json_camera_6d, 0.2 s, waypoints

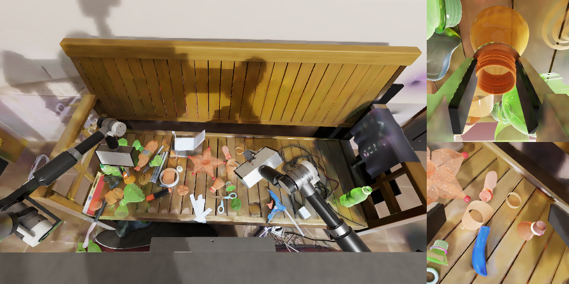R 124 62 815, -24 -18 95, 80 -59 9, 67. L -408 147 941, -3 74 67, 100 8 -4, 22. Base. Head 0 57. Camera 942, 0 -54 -84
{"right": {"position": [0.124, 0.062, 0.815], "rotation": [-0.548, -0.784, -0.291, 0.800, -0.593, 0.090], "gripper": 0.067}, "left": {"position": [-0.408, 0.147, 0.941], "rotation": [0.080, -0.667, 0.740, 0.996, 0.076, -0.038], "gripper": 0.022}, "base": [0.000, 0.000, 0.000], "head": [0.000, 0.998]}

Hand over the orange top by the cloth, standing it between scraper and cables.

{"right": {"position": [0.099, 0.067, 0.812], "rotation": [-0.611, -0.715, -0.338, 0.762, -0.647, -0.010], "gripper": 0.065}, "left": {"position": [-0.407, 0.136, 0.922], "rotation": [0.080, -0.665, 0.742, 0.996, 0.077, -0.038], "gripper": 0.000}, "base": [0.000, 0.000, 0.000], "head": [0.000, 0.997]}
